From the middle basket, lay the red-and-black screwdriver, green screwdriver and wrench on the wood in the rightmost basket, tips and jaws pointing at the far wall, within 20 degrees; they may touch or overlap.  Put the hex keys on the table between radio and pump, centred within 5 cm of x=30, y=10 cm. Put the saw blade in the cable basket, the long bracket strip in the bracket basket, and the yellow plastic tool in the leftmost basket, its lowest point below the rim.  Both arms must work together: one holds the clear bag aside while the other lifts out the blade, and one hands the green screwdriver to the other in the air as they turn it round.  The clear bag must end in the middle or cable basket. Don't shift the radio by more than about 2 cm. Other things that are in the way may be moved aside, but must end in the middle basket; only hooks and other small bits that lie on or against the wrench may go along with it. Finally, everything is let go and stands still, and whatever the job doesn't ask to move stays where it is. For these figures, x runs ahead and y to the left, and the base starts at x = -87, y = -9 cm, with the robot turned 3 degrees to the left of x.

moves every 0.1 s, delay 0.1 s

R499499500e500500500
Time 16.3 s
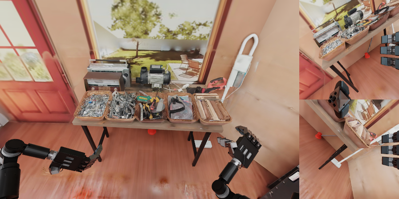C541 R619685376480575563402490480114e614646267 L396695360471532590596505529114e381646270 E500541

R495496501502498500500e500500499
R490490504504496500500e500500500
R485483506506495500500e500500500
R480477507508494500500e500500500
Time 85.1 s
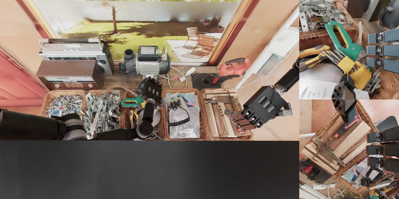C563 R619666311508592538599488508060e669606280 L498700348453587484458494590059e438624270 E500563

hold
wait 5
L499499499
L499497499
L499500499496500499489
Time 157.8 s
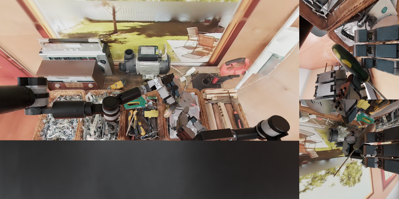C563 R544655305483516597574567502050e625630221 L531650321544543421536572560010e394623304 E500563

R490497498503498499500 L503496501496498499500
R494498499 L502498500
R494498499502499500500 L502498500498499499500
R493498499502498500500 L502497500498498499500
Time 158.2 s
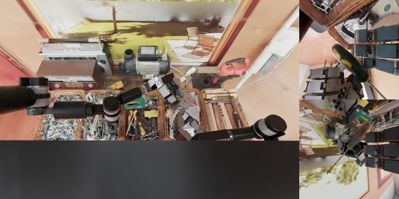C563 R540653304481512597575566507050e623631221 L532648321547539421536574557010e395623304 E500563

R493498498502498499500 L502497501498498499500
R493498499 L503497501497499499500
R494499499502499500500 L502497500497499499500
R494499499 L502498500
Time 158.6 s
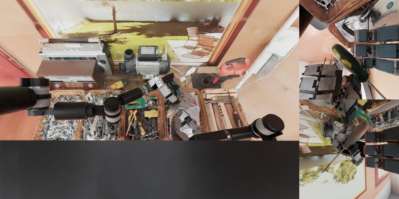C563 R537652304479509597575566510050e622632222 L533648321549535420535576555010e396623303 E500563

R495499499501499500500 L502498500498499499500
R496499499502499499500 L501498501
R496499499 L501499501499499500500
R496499499501499500500 L501499500499499500500
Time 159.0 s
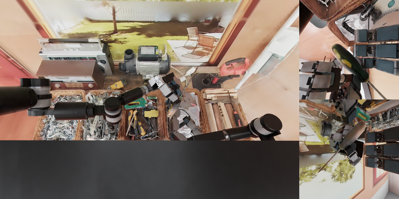C563 R535652303477507597575565513050e621632222 L534647321550533420535576554010e397624303 E500563

R496499500 L501499500498499499500e501504495
R497499500 L501498500e501504495
R497499499501499500500 L501499500
R497499499 L501499501499499500500
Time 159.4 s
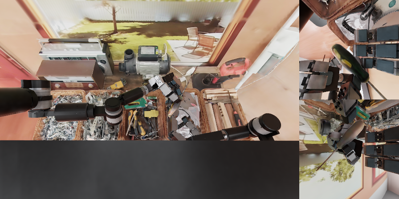C563 R534652303476506597575565514050e621632223 L534646321552532420535577553010e397624302 E500563

R498499500 L501499500
R498499500501499499500 L501499500
R498500499 L500498500499499499500
R498500499 L500499500
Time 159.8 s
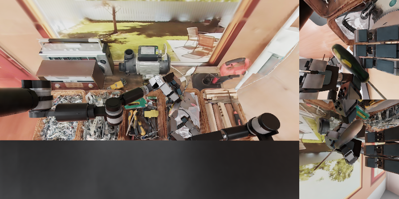C563 R533651303475505597575564516050e620633223 L535646321552530420535578552010e398624302 E500563

R498499500 L501500500
R498499500501500500500 L501499501
R497500499 L501498501499499500500
R497500499
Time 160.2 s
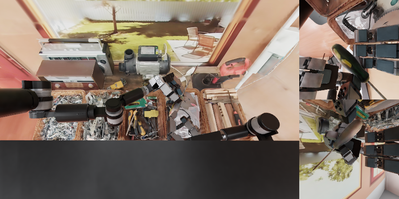C563 R532651302475505597575564516050e620633223 L535646321553529421535578552010e398625301 E500563

R498499500501499500500 L501499500499500499500
hold
hold
hold
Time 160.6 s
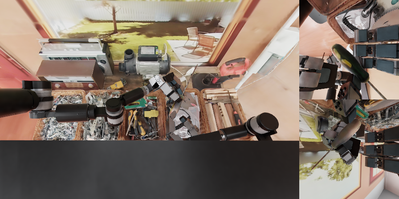C563 R531651302475504597575564517050e620633224 L535645321554528420535578551010e398625301 E500563

hold
R498501504
R497501508500500499500
R497501509
R498501508500499499500
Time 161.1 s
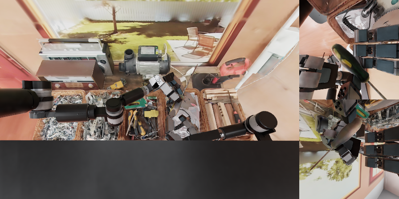C563 R530651304474503597575563518050e619634226 L535645321554528420535578551010e398625301 E500563

R498501508
R498501507
R498501505
R499501504500500499500
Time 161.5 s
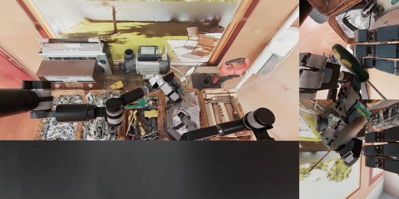C563 R529651308474503596576563518050e618636229 L535645321554528420535578551010e398625301 E500563

R499501504
R498500505
R498500504500499499500
R499501504
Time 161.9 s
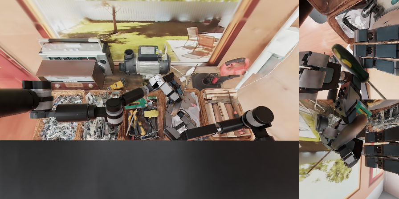C563 R529651309473504596576562519050e618636231 L535645322554528420535578551010e398625301 E500563

R499501504
R499500503
R499500502
R500501502
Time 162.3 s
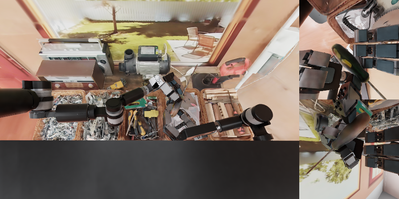C563 R528652311473504596576561519050e617637233 L535645322554528420535578551010e398625301 E500563

R500501503
R499500502
R499500502
R499501502
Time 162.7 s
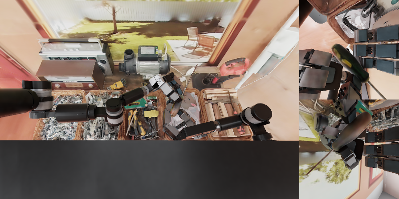C563 R528652312473504596576561519050e617637234 L535645321554528420535578551010e398625301 E500563

R499501502500500499500
R499500502
R500500503
R500500503
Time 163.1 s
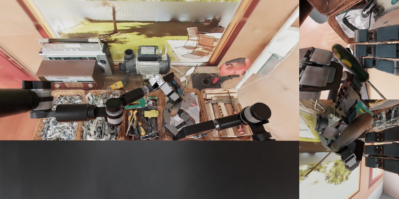C563 R528652312473504596577561519050e617637235 L535645321554528420535578551010e398625301 E500563

R499500502
R499501501499499500462
R500501500499499500462
hold
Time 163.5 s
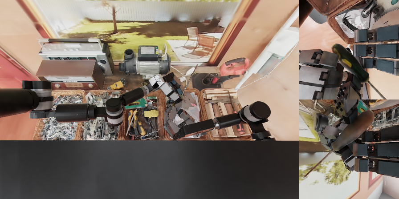C563 R528652313472504596577561519014e617638236 L535645322554528420535578551010e398625301 E500563

hold
hold
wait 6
L499499500500500500526
L499498500500500500526
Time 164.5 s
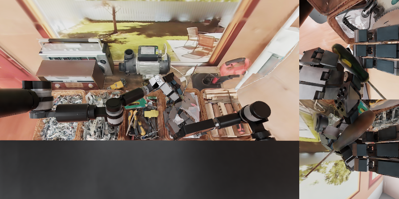C563 R528652313472505596577561519013e617638236 L535645321554528420535578551019e398625302 E500563

L496497505500500501517
L494495509500500501509
L494494509
L495496508500500500512
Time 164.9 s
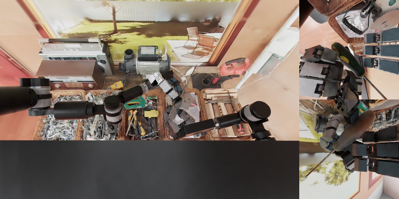C563 R528652313472505596577561519013e617638236 L534643324554527420535579551046e397623304 E500563

L495496508500500500514
L495496507
L496496506
L496498506
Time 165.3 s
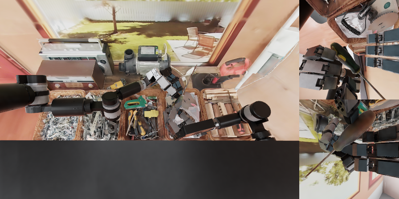C563 R528652313472505596577561519013e617638236 L532641327554527420535579551058e395621306 E500563

L496498505
L497498504
L497498504
L497498504
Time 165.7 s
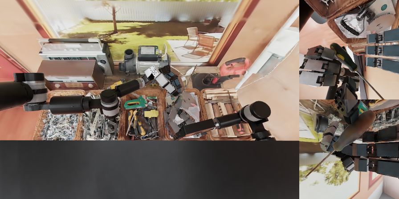C563 R528652313472505596577561519013e617638236 L530640329554527420535579551058e394620307 E500563

L498498503
L498498503
L498499503e498493507
L498500502e498494507
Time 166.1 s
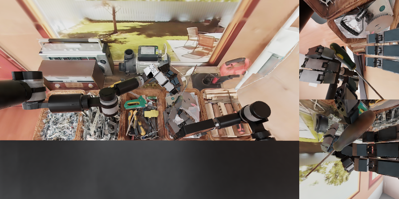C563 R528652313472505596577561519013e617638236 L530639330554527420535579550058e393619309 E500563

L499499502
L499499502
L498499503
L498500502
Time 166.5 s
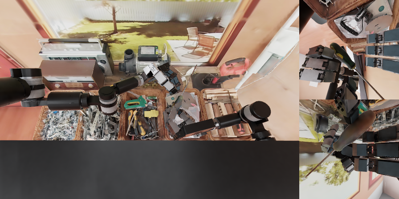C563 R528652313472505596577561519013e617638236 L529639331554527420535579551058e392617310 E500563

L499499502
hold
L499499502
L498500502
